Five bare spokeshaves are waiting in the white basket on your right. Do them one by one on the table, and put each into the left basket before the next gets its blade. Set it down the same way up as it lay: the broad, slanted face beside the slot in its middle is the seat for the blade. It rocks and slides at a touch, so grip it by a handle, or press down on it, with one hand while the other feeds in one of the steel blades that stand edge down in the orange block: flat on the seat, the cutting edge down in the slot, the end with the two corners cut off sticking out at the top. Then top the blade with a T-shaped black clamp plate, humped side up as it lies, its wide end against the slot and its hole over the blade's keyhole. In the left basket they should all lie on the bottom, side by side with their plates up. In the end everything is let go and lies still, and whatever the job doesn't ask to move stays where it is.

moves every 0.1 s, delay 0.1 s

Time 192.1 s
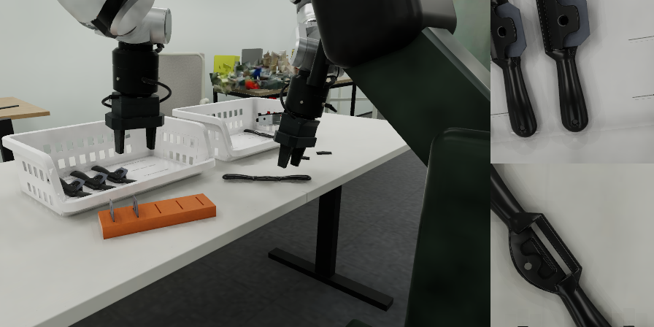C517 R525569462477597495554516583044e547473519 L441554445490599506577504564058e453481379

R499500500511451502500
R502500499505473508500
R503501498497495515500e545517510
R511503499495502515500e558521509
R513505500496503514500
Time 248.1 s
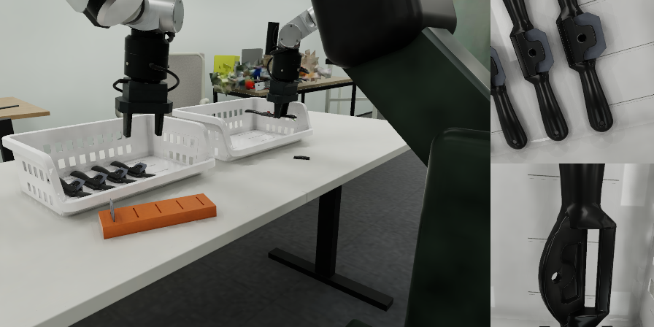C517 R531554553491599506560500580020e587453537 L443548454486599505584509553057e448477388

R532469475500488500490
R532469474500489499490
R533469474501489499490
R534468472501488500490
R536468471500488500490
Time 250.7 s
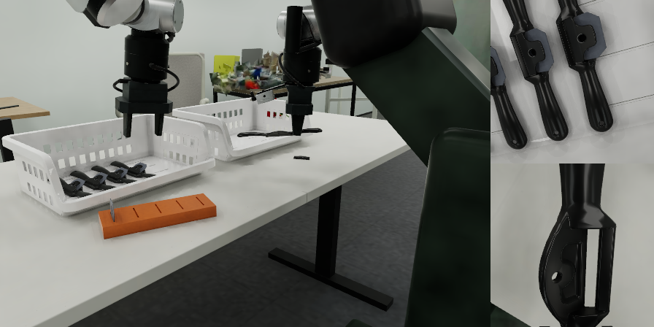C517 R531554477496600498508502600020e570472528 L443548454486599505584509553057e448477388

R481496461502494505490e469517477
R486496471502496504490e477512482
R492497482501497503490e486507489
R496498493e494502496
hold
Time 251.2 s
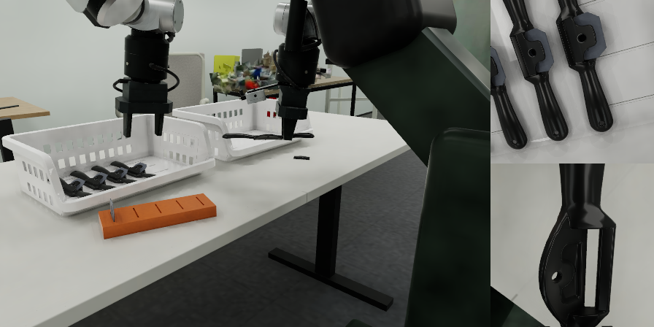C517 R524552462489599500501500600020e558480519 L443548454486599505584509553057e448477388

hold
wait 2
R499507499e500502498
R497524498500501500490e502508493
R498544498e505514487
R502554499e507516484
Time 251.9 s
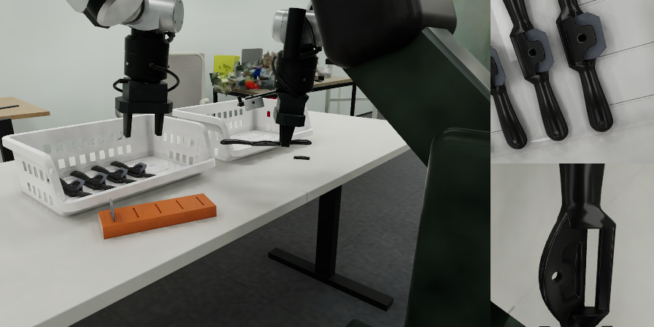C517 R522559462488599500501500600020e558481518 L443548454486599505584509553057e448477388

R505551500e507515485
R505535501e505510489
R503515500e502505495
R501503499
hold
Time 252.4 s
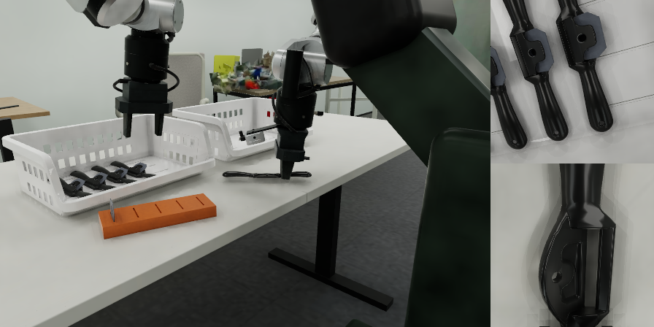C517 R524575463489599501501500600020e560486512 L443548454486599505584509553057e448477388

hold
hold
R500502499
R500504499
R501505500
R501503500
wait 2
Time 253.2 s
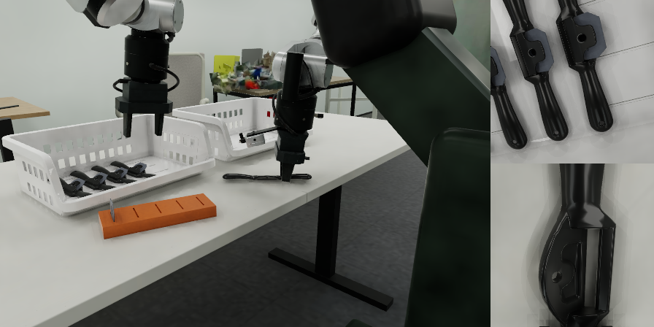C517 R524577462489599500501500600020e560487512 L443548454486599505584509553057e448477388

hold
R500500500500499500526
R500500500500499500526
R500499500500500500521
R500498501
R502496500497500507500
R504495501494501514500
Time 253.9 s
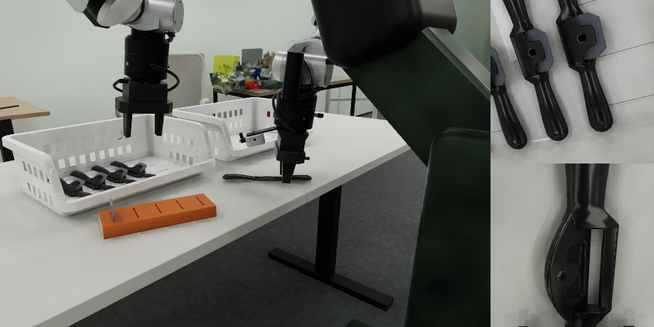C517 R523576462486599499500501600044e562487512 L443548454486599505584509553057e448477388

R511495502493502515500
R512495502494503514500
R512496501495503514500
R512497501496503515500
R512499501498503514500
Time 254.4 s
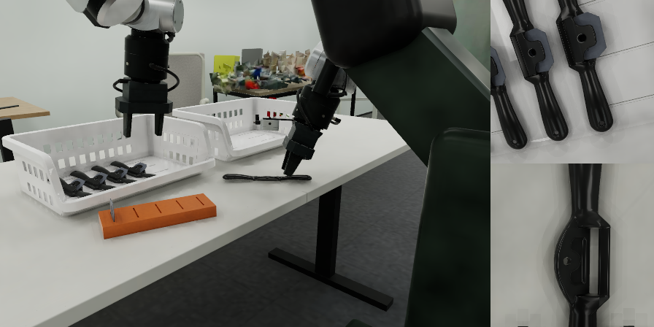C517 R524573461458590490501512599044e579485517 L443548454486599505584509553057e448477388

R512501501500504513500
R509502501500503508500e528503489
R510504501501502506500
R505502502502502509500
R508504500503502509500
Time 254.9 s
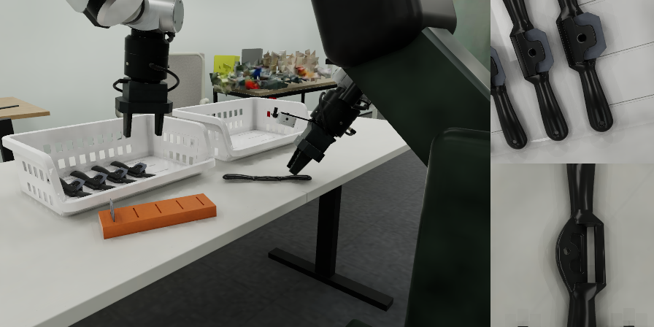C517 R527572462438578492503512599044e595487511 L443548454486599505584509553057e448477388

R507503501502502504500
R506504500502502504500
R502502501503502507500
R506504499503501507500
R505504499503501507500
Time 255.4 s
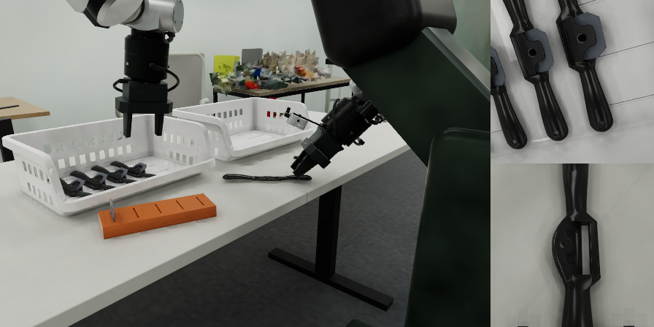C517 R529573462429571497504507600044e601488506 L443548454486599505584509553057e448477388

R505505500504501506500
R504504501504501506500
R503504501504501507500
R504504500504501507500
R504503499503501505500
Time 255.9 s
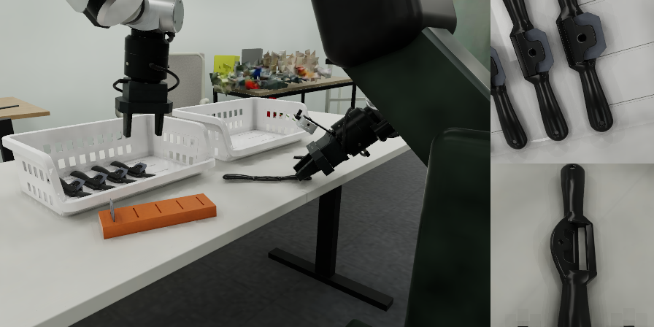C517 R530575462421561503505501600044e603490500 L443548454486599505584509553057e448477388

R503502499
hold
hold
hold
L500500499500502501500e499499499
L499502495498509503500e497496498
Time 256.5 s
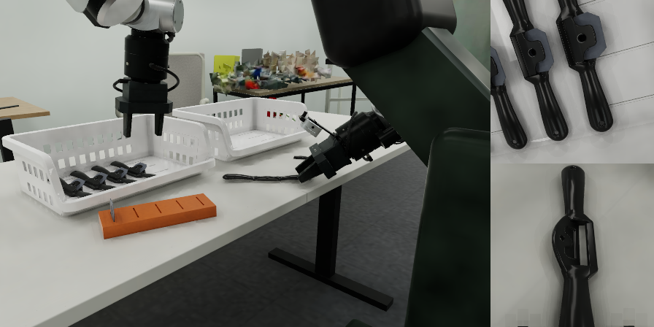C517 R531575462419558505505500600044e603491498 L443548454486599505585509552057e448476388

L498505490496518505500e494493496
L497507485494525507500e491489495
L496509479492532508500e489485494
L496511472489537508500e488482492
L495512464486539507500e488480491
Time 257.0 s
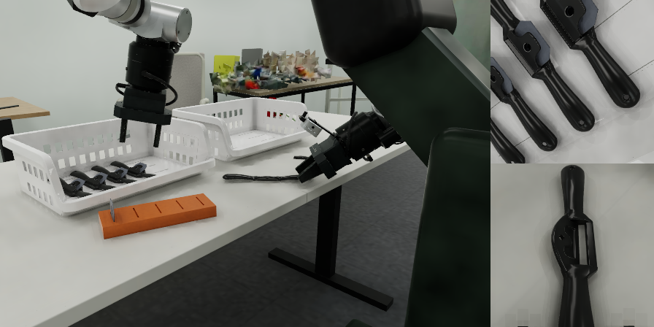C517 R531575462419558505505500600044e604491498 L442552445476597502597523504057e444471385

L495513458484541506500e488478490
L495512452483541504500e489476488
L496510447483539502500e490476487
L496507445483536500500e491476486
L498505445483532499500e493478487
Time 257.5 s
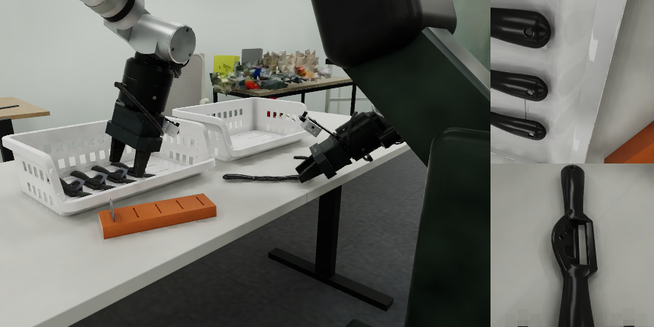C517 R531575462419558505505500600044e604491498 L440558420470595493571518432057e439460379

L499503450485527498500e495481489
L501501457488522497500e496483490
L500499468491516498500e497487493
L500499481494509499500e499492496
L500499494498503499500e499497499
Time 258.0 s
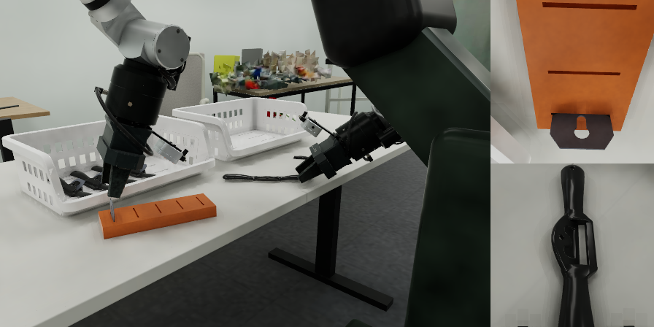C517 R531575462419558505505500600044e604491498 L441559402470594485545500411057e437453375

hold
hold
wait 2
L500511500e502508503
L500531500e506523509
L502537499e508527510
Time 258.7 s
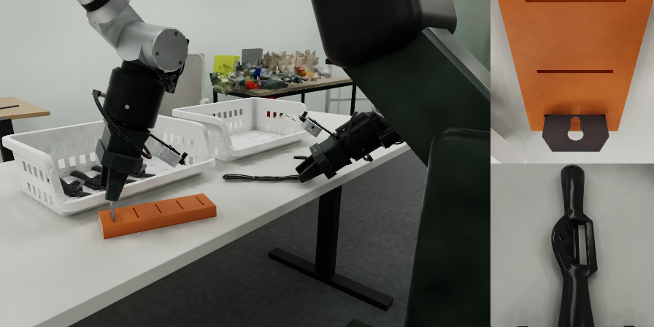C517 R531575462419558505505500600044e604491498 L440562401470594485543500410057e437454375

L504521499e505516506
L502506499
hold
hold
hold
R500500500500500500460 L500501500500500500460
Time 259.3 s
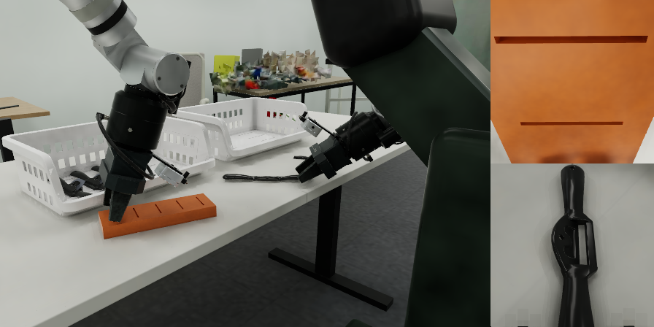C517 R531575462419558505505500600044e604491498 L441569401470594485543499410057e439460377

R500500500500500500460 L500501500500500500460
R500500500500500500469 L501500500500500500460
R500500500500500500476 L501500500500500500460
R500500500500500500476 L501500500500500500460
R500500500500500500476 L501500500500500500460
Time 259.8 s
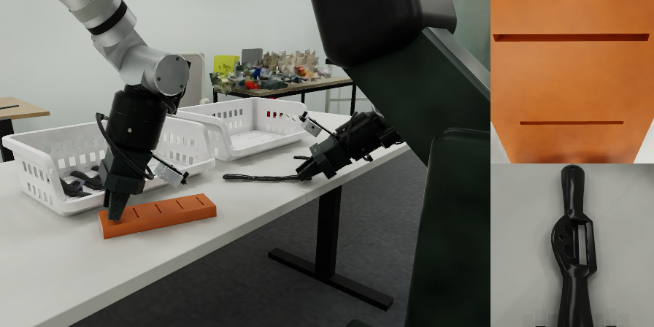C517 R531575462419558505505500600024e604491498 L440569401470594485543499410043e439459377

L501498500
L501497500
L500494500
L499492501
L499490501
L499488501
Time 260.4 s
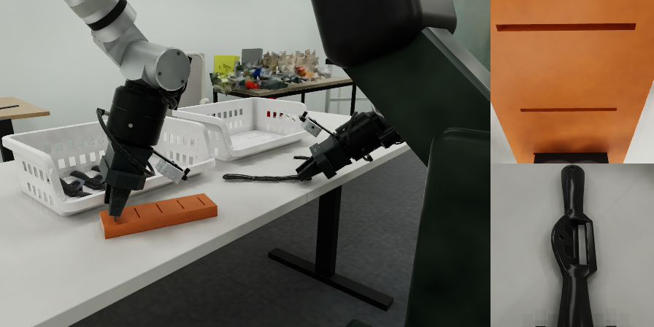C517 R531575462419558505505500600024e604491498 L441567401470594485543499410043e438457376

L504485504503499494490
L509482507506498489490
L517477512508497487490
L526475516508497487490
L535471521508497487490
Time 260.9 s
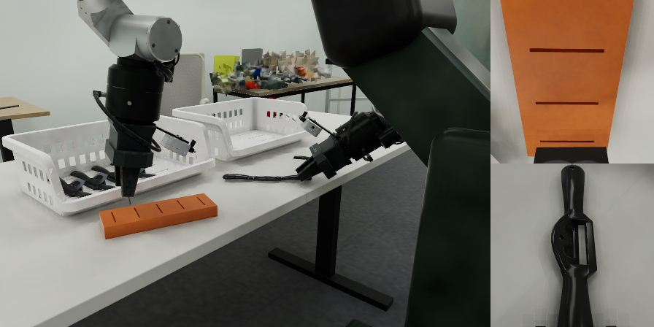C517 R531575462419558505505500600024e604491498 L448559403486599492546499411043e437449372

L540468524508497487490
L543467525509497487490
L543467525509497487490
L544467524508498487490
L544467525509498487490
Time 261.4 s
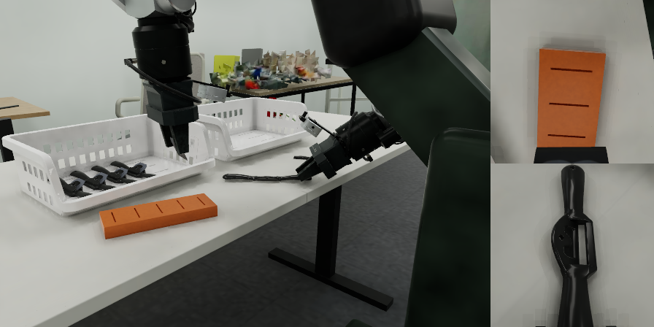C517 R531575462419558505505500600024e604491498 L470543414511599505551499414043e436441369

L525480516506499492490
L506493505
L498499501
L498499502
L499499502
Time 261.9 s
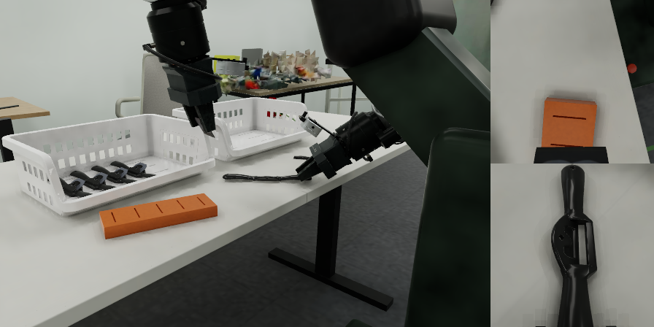C517 R531575462419558505505500600024e604491498 L479536419520597512552500415043e436441369

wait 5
L500502503e500504501
L503509509502498500490e500513504
L508519517504496499490e502526507
L516526525506493498490e505539508
L524531532508490497490e511550508
L532534537510487495490e519558507
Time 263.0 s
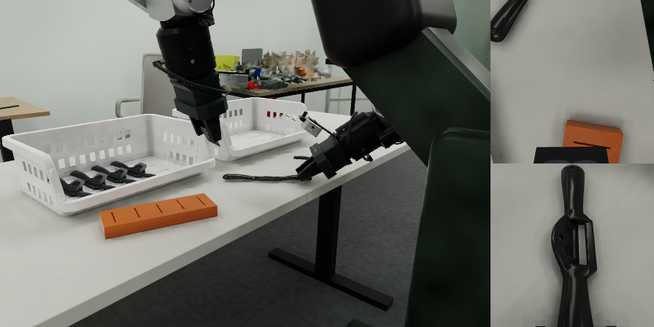C517 R531575462419558505505500600024e604491498 L483546430519596523560507420043e440454371

L537535541510483493490e529562504
L541533542510479491490e540564500
L542530541510476490490e550561496
L540527536509474490490e557555494
L536524530506472490490e562546493
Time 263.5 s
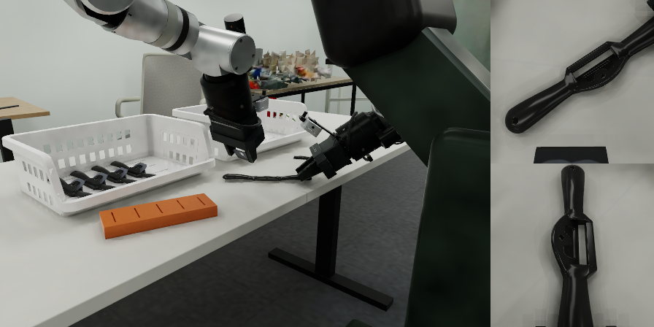C517 R531575462419558505505500600024e604491498 L499560450517587545584511446043e455480372

L531521522504472491490e563537493
L525519515502474492490e560527494
L520516509500478493490e552518495
L514512505500483495490e540511497
L509507501500490497490e524506498
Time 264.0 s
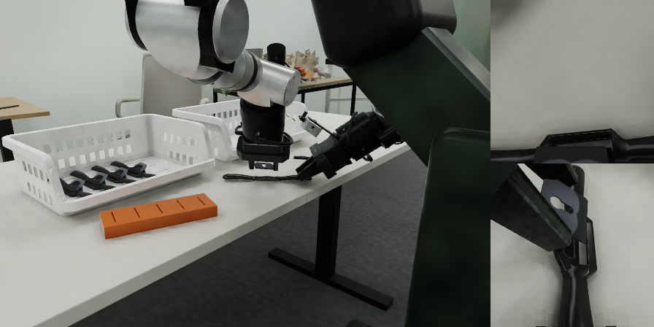C517 R531575462419558505505500600024e604491498 L510569459505583556599502488043e482495370

L504504499499496498490e510502499
hold
hold
hold
hold
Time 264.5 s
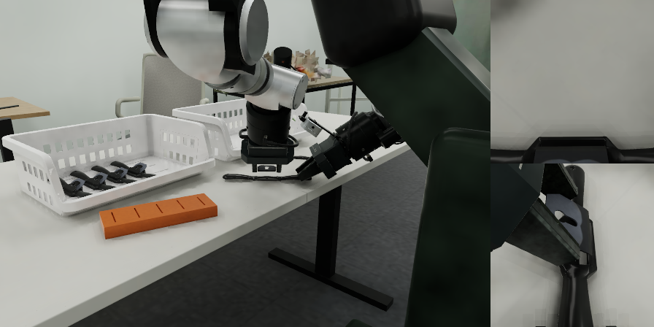C517 R531575462419558505505500600024e604491498 L512571460503583556600500494043e487496369

L501502499
L501503498
L500503498
L500503497
L499503497
L499504497
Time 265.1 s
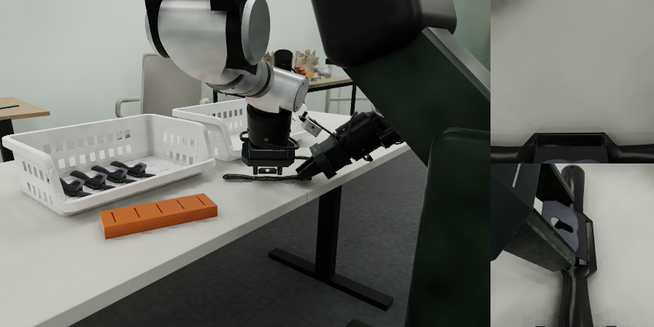C517 R531575462419558505505500600024e604491498 L512572459504583555600500494043e488496369

L499503498
L499503498
L500503498
L499503497
L500502498
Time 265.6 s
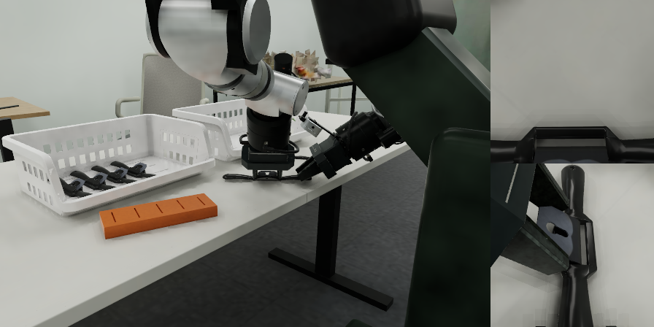C517 R531575462419558505505500600024e604491498 L512574458504583555600500494043e488496368

L499502499
L499502499
L500501499
L500501499
L500501498
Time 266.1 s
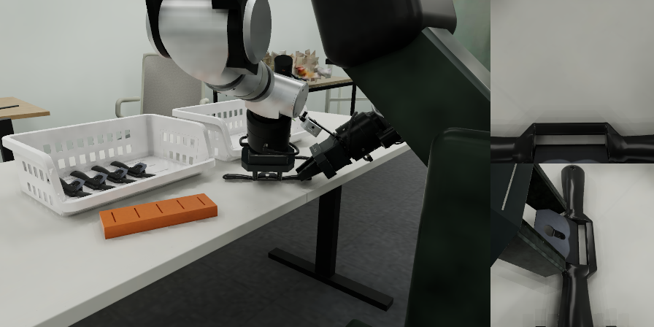C517 R531575462419558505505500600024e604491498 L512574457503583555600500494043e488496368

L500502498
L499502498
L499503497
L500500500
hold
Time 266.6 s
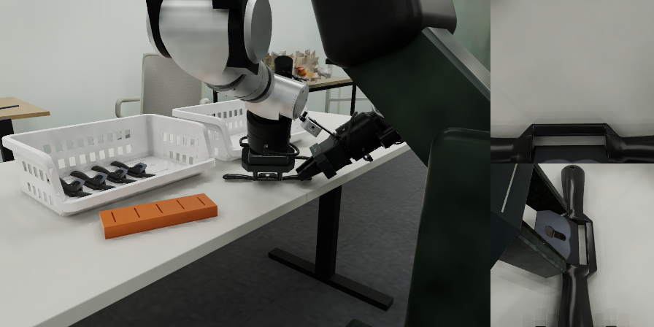C517 R531575462419558505505500600024e604491498 L512574457503583556600500494043e488496368

hold
hold
L500501501
L500502503
L500502502
hold
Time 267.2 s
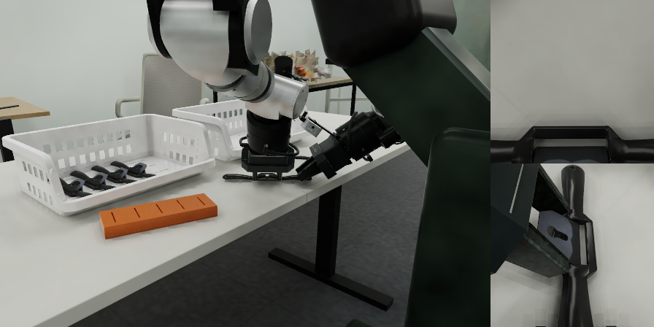C517 R531575462419558505505500600024e604491498 L512575458503583555600500494043e488496369

hold
hold
R500500500500500500516 L501500500501500500514
R500499500500500500516 L501500500501500500510
R500499500500500500514 L501499500500500500508
R500498500
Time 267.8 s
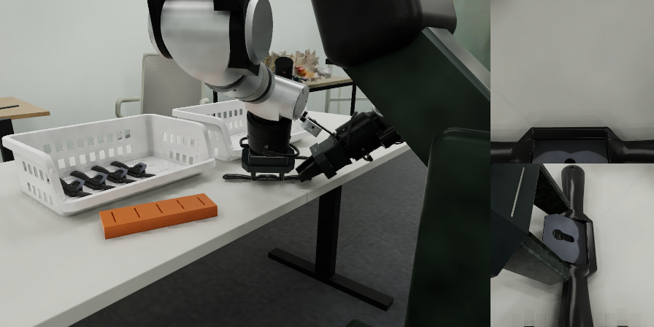C517 R531575462419558505505500600038e604491498 L512575458503583556600500494052e488496368

R501488500 L500488497
R502479500 L500477493
R508474507 L495471488
R514473514 L491471486
R517473517 L477468483494504500500
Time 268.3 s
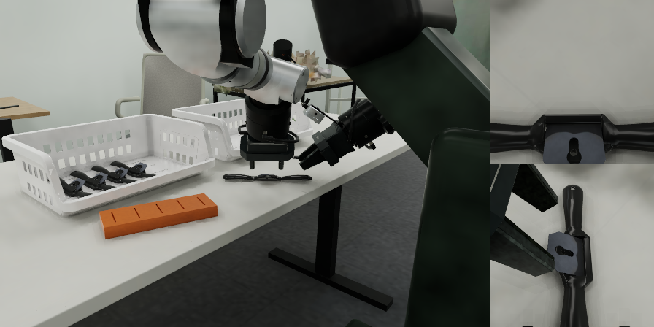C517 R533566463419558504505500600039e608487502 L511566455503583556600500494052e484493365

R518473516 L466466480488508501500
R518473516 L458462484488510503500
R517473516 L459462484488510504500
R510484509 L474477493494506503500
R504495503 L489491501
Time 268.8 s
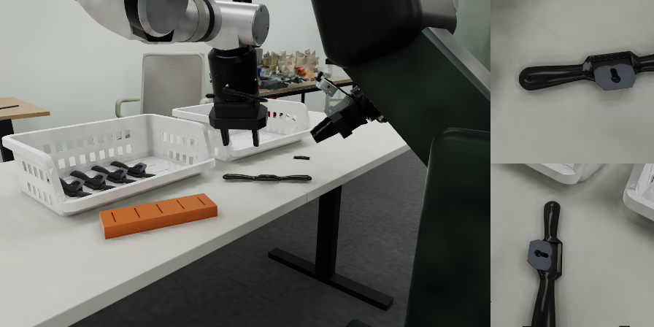C517 R541553471419558505506500600039e615476511 L494549445508593537598500481052e465484364

hold
hold
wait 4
R500500502500499499500e500498502
R501502505502498497500e499497504
R500504510504498496500e496496507
